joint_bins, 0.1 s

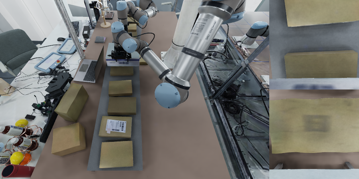R joints 37 -28 81 -96 119 155, 506 66 236, -1 16 -99, -100 -2 0, 88. L joints -54 -114 -110 -88 -131 -144, 504 292 237, 0 -16 -99, 100 3 0, 88. Camera 376 1055 918, 2 -58 -81, -100 -3 0

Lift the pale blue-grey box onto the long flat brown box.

130 119 138 127 130 126 255 133 121 130 130 131 122 255
